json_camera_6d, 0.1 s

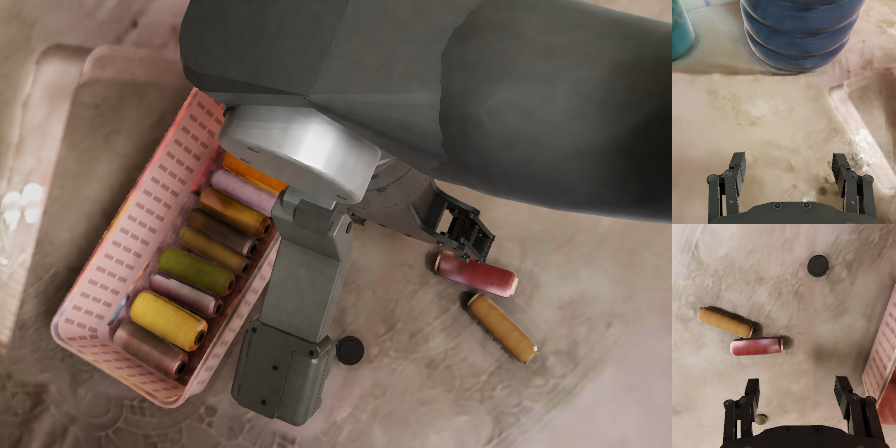R 48 2 631, 20 22 96, -91 -33 26, 64. L -486 -65 590, 56 -53 64, 82 49 -30, 72. Camera 692, -20 -22 -95
{"right": {"position": [0.048, 0.002, 0.631], "rotation": [-0.372, 0.919, -0.133, -0.907, -0.329, 0.262], "gripper": 0.064}, "left": {"position": [-0.486, -0.065, 0.590], "rotation": [0.153, -0.687, -0.710, 0.817, 0.492, -0.301], "gripper": 0.072}}

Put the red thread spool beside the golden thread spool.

{"right": {"position": [0.083, 0.022, 0.639], "rotation": [-0.340, 0.929, -0.146, -0.919, -0.295, 0.263], "gripper": 0.065}, "left": {"position": [-0.486, -0.065, 0.590], "rotation": [0.153, -0.687, -0.710, 0.817, 0.492, -0.301], "gripper": 0.072}}
